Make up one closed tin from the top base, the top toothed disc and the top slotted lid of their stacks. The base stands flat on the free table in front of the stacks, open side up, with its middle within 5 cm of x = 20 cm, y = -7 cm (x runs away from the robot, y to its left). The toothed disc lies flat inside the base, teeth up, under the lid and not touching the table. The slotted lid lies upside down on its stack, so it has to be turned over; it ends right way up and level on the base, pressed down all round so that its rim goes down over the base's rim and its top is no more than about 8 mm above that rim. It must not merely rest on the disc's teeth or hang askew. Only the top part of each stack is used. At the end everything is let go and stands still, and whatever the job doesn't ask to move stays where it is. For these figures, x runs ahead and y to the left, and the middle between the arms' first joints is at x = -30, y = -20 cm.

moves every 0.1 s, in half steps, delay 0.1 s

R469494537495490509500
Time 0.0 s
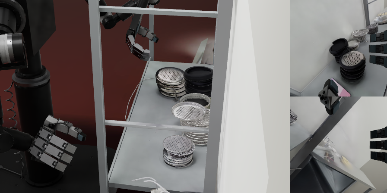C530 R439744584593535486517497599114e359741598 L510741804593534486485501401114e449727845

R437488576488478516500
R452488594485470519500
R483492598483468523500e443480501
R511496599481466523500e458484500
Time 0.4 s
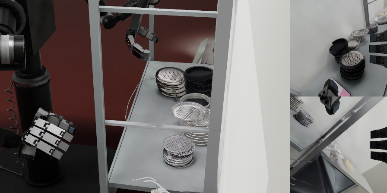C530 R432742598589546496501506600114e350738596 L510741804593534486485501401114e449727845

R523498598482466525500
R531498596483466523500
R529498595483466523500
R536498592481466523500
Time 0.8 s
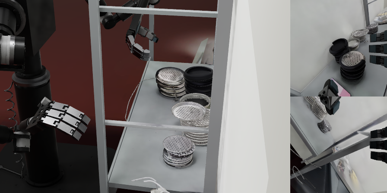C530 R436742616580560507479516597114e344736595 L510741804593534486485501401114e449727845

R542500589482466525500
R558504576484468525500
R573508566483468523500
R586510560484466525500
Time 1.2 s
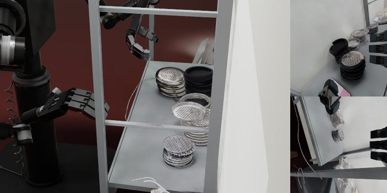C530 R446742634564575516453522586114e345735589 L510741804593534486485501401114e449727845

R591510555484466525500
R593510555483468523500
R593510555482468525500
R593508555484466525500
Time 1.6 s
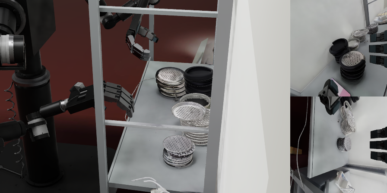C530 R467745647542589517428521566114e356737583 L510741804593534486485501401114e449727845

R593510555486466524500
R595510554484468525500
R596510558485470522500
R593512567489474520500
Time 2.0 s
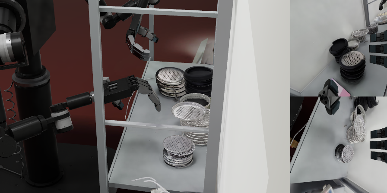C530 R485747656523596512413515547114e369740585 L510741804593534486485501401114e449727845

R592514571493478517500
R589516578498482514500
R585518582500484512500
R585520580496486511500
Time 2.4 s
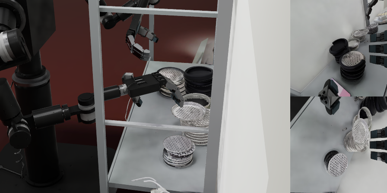C530 R505751669510599507406507532114e382742612 L510741804593534486485501401114e449727845

R587522578493488509500
R588520574493488509500
R590520571493488509500e623450522
R592518571495488509500
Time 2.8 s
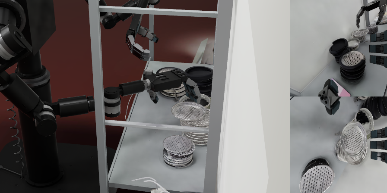C530 R526757687501600501402501521114e406733626 L510741804593534486485501401114e449727845

R588518576500488510500
R549504555505494507500
R509490533507498505500
R499498506
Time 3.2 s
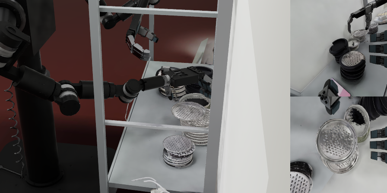C530 R540759698497600500401497516114e423720637 L510741804593534486485501401114e449727845

R498504498
hold
hold
hold
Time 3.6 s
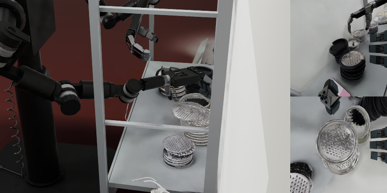C530 R540759698496600500401496515114e424719636 L510741804593534486485501401114e449727845

hold
R493510497500484500500
R489518494500466500500
R489526481496460499500
R490518485498462498500
R493524491500476498500
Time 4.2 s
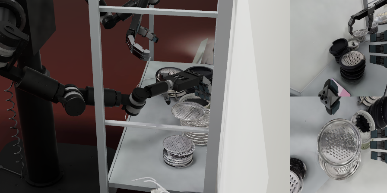C530 R537764697496600498400496493114e430718629 L510741804593534486485501401114e449727845

R497526496502488500500
R498514500
hold
hold
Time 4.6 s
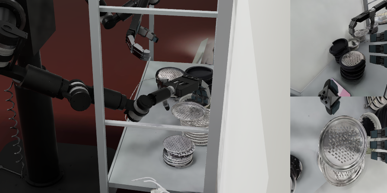C530 R536769695496600498401496484114e436713628 L510741804593534486485501401114e449727845

hold
hold
R500502500
R500504500
R500506502502500498500
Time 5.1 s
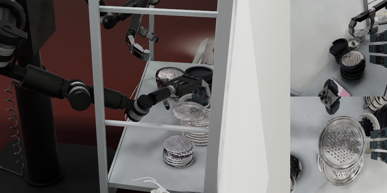C530 R536768696496600498401496484114e436713628 L510741804593534486485501401114e449727845

R500506500
R500504500
R500504502502500498500
R500504502
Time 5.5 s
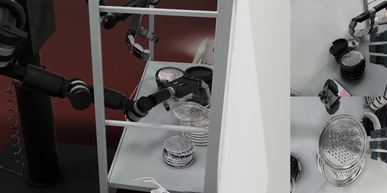C530 R536770696498600499401498484114e437712628 L510741804593534486485501401114e449727845

hold
R500502500
R502502498
R502504498502500498500
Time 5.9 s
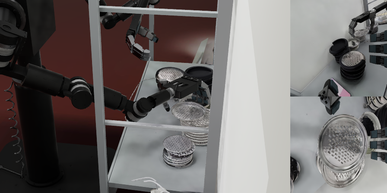C530 R536770696498600499401498484114e437711629 L510741804593534486485501401114e449727845

R502504500
R500502500
R502502500
hold
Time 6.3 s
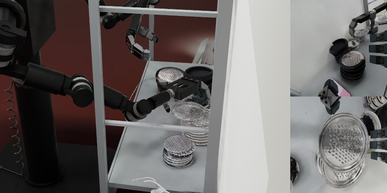C530 R537771695499600500401499484114e439709629 L510741804593534486485501401114e449727845

R502498502e504492501
R502500500e506490499
R502502498
R504504497
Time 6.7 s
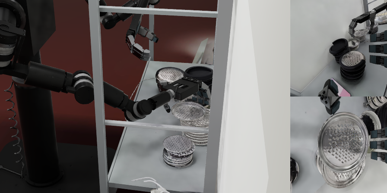C530 R537771695499600500401499484114e441705630 L510741804593534486485501401114e449727845

R504502497
R504502497
hold
hold
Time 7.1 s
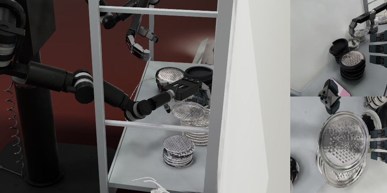C530 R537771695499600500401499485114e442704630 L510741804593534486485501401114e449727845

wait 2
R502502498
R503504495
R503504495
hold
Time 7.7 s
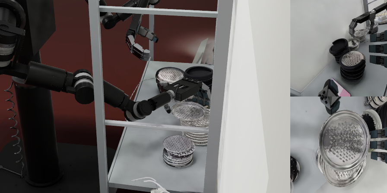C530 R537772694500600500401500485114e442704630 L510741804593534486485501401114e449727845

hold
hold
R500500500500500500484
R500500500500500500484
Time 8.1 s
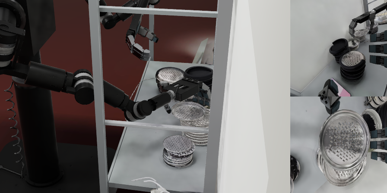C530 R538772694500600500401500485114e442704629 L510741804593534486485501401114e449727845

hold
hold
hold
hold
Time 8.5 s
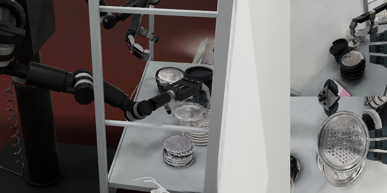C530 R538771694500600500401500485099e442704629 L510741804593534486485501401114e449727845

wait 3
R500500500500500500496
R500498500
R500490500
R500484500e462558492
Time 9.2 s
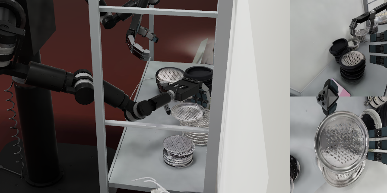C530 R538772694500600500401500485094e441705629 L510741804593534486485501401114e449727845

R498470500e443582484
R486476502
R488470498
R487462494
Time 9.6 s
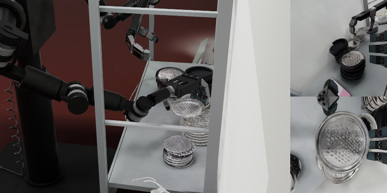C530 R536765694499600501401499485095e434715626 L510741804593534486485501401114e449727845

R493478495
hold
hold
hold
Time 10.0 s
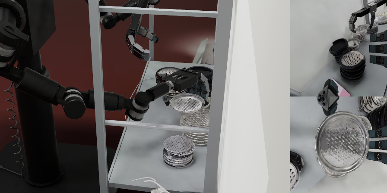C530 R536760694500600501401500484095e431720623 L510741804593534486485501401114e449727845

hold
R487488482500508500500 L499498480491484507500
R474476461500516500500 L496498458482470515500
R470478450498518498500 L496496446476466516500e465530471
R470480450496518499500 L496494448476464518500e459528480
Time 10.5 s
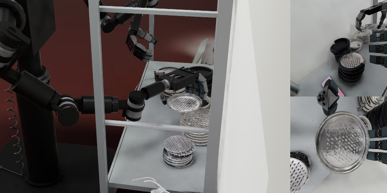C530 R532757689499600501400499492094e425726618 L509741799591540497500492400114e447731839

R470478450496520499500 L494496450478466517500
R472478448495520497500 L496496450478466515500
R472478448495518497500 L496496450476464518500
R472476450496518499500 L496496450476464518500
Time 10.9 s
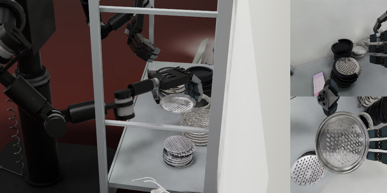C530 R525751680499600501400499505094e415734609 L508740788584553513528478406114e439737831

R472476450496520499500 L496496448478464517500
R470478452498520498500 L494498450478464517500e445520448
R468478452498518500500 L496498448478464517500e442516448
R469476454498518500500 L498500448478464517500
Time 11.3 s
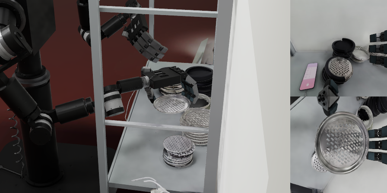C530 R520745669500600500402500520094e404737613 L507739778571566524555470422114e429741817

R480486475500512500500 L505504441478464517500
R493498495 L510508436476464518500
Re502502490 L514510431476464518500
Re504502489 L515514427478464517500
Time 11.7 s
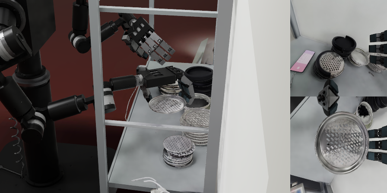C530 R516742664501600499404501526094e397738618 L508740767556578529575468442114e418742802

L517514425478464517500
L517514427477464520500e442464414
L517512427477464520500e444462428
L517514427478464517500
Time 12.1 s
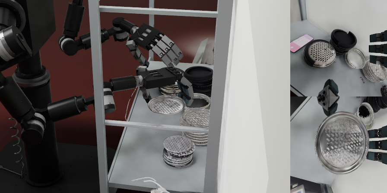C530 R516744665499600500403499526094e397739617 L512743750535590527592472473114e405735778

L517514425479464519500
L515514425477466520500e460466464
L523516426478466517500e474492500
L530522429480464517500
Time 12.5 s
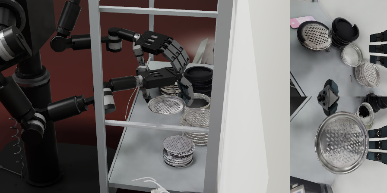C530 R516744665499600500403499526094e397739617 L516746734516597518599483502114e397726766

L557538437482468517500
L580550443484474515500e576524519
L592554456485478510500e612552570
L601556470493482505500
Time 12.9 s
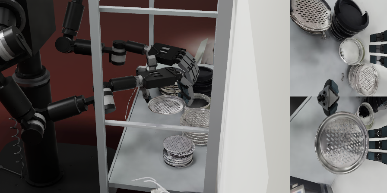C530 R516744665499600500403499526094e397739617 L529755720502600507597497525114e406727769

L601560472491484507500
L606558480495482505500
L566528494500490500500
L523500503
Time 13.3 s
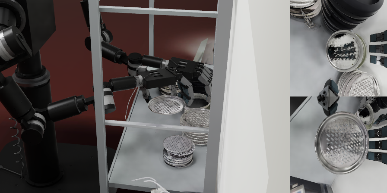C530 R516744665499600500403499526094e397739617 L546768714495600499594505535114e435732786

L502500500
hold
hold
hold
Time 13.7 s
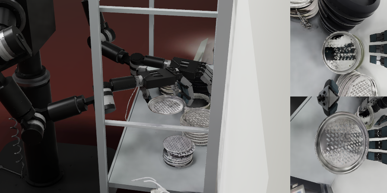C530 R516744665499600500403499526094e397739617 L549767714496600500593504536114e439731787

L506518499497500494500
L510536497494498489500
L513536506500498490500
L509526503503500493500
L504512501
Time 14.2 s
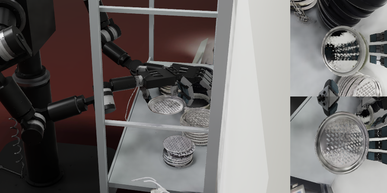C530 R516744665499600500403499526094e397739617 L550774713501600497593501536114e444730791

L502504502
hold
hold
hold
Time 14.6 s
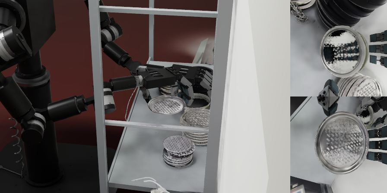C530 R516744665499600500403499526094e397739617 L550775713502600497593499536114e446729791

hold
L500502500
L500504502
L500504502
L502504502
L502504502
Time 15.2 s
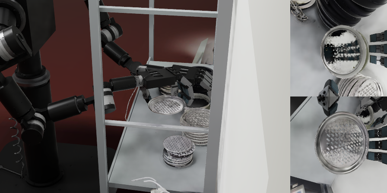C530 R516744665499600500403499526094e397739617 L550776713502600497593499536114e446729791

L502504502
L500504502
L500504502
L500504502
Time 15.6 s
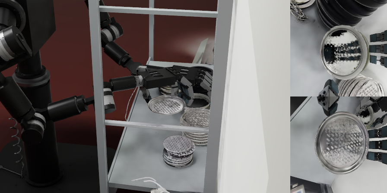C530 R516744665499600500403499526094e397739617 L550777713502600497593499536114e446729791

L500504502
L500504502
L500504502
L502504502
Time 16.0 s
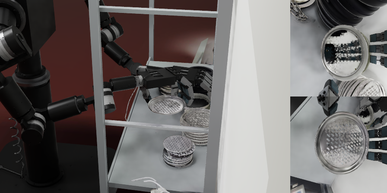C530 R516744665499600500403499526094e397739617 L551777714502600497593499536114e447729791

L502504502
L502504502
L500504502
L500502502
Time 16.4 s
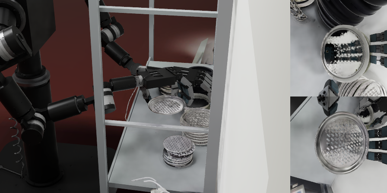C530 R516744665499600500403499526094e397739617 L551778714502600497593499536114e447729791

L500504502
hold
hold
hold
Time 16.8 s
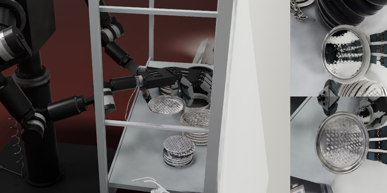C530 R516744665499600500403499526094e397739617 L551779714502600497593499536114e447729792

hold
L500500500500500500478
L500498500500500500478
L500500500
hold
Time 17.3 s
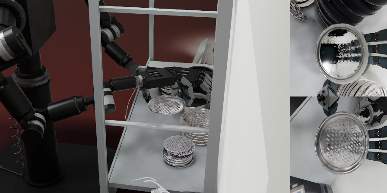C530 R516744665499600500403499526094e397739617 L551779714502600497593499536094e447729792

hold
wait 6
L496488499
L491476497
L473470496498502502500
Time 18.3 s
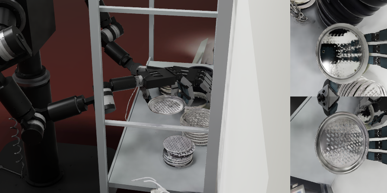C530 R516744665499600500403499526094e397739617 L551777715502600498593498536094e446730792

L455468497
L430478494499508504500
L418484494501512504500
L408500492501518506500
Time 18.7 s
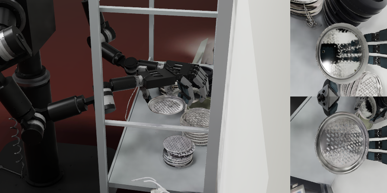C530 R516744665499600500403499526094e397739617 L541771714501600499595499533094e435735794

L401510489501522508500
L399514489503524508500
L401514487501524508500
L413530489501520506500
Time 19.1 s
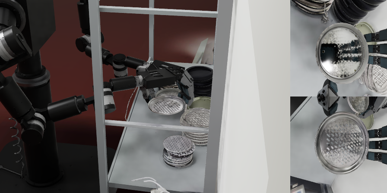C530 R516744665499600500403499526094e397739617 L521772712497600502598503517094e421739800

L424544491501516506500
L458558500504510501500e524502553
L478568501
L493570505
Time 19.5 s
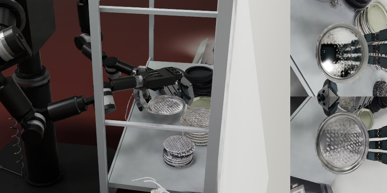C530 R516744665499600500403499526094e397739617 L507780709492600500599508507094e419741807

L494570503
L501538504
L503508504
hold
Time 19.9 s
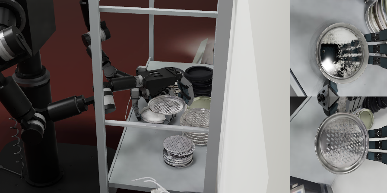C530 R516744665499600500403499526094e397739617 L505793710493600502600507507094e427739812

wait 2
L500502500
L500504500
L502506500
L502504500
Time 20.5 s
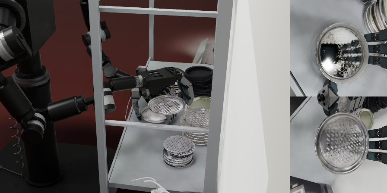C530 R516744665499600500403499526094e397739617 L505793710494600502600506507094e427739812

L500504500
L500504500
hold
L502502500
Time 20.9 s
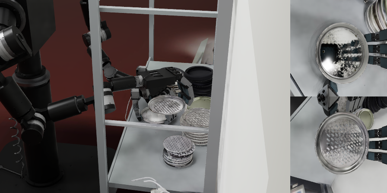C530 R516744665499600500403499526094e397739617 L505794710494600502600506507094e428739812

L500504500
L500506500
L500506500
L500504500
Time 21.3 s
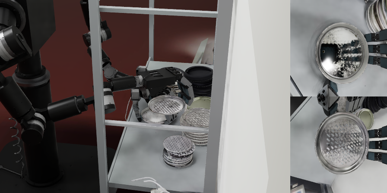C530 R516744665499600500403499526094e397739617 L506794710494600502600506507094e428739811

L500500500
L500500500
hold
hold
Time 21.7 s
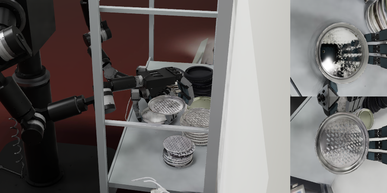C530 R516744665499600500403499526094e397739617 L506795710494600502600506507094e429739811

L496500499500500500523
L496500499500500500523
L493496497500500500507
L491494495
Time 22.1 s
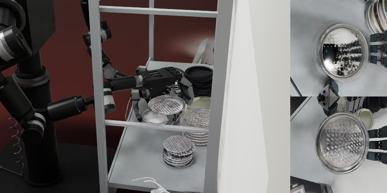C530 R516744665499600500403499526094e397739617 L505795710494600503600505507114e428739811

L493474497
L496454499
L495430505498512502500
L491416509498524502500
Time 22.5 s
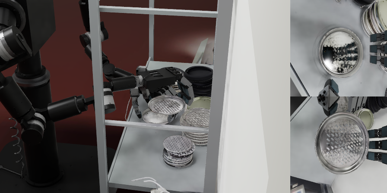C530 R516744665499600500403499526094e397739617 L505789710495600504600504507114e424740811

L494410515498528502500
L492408513498528502500
L487448508496516503500e437498429
L495494507
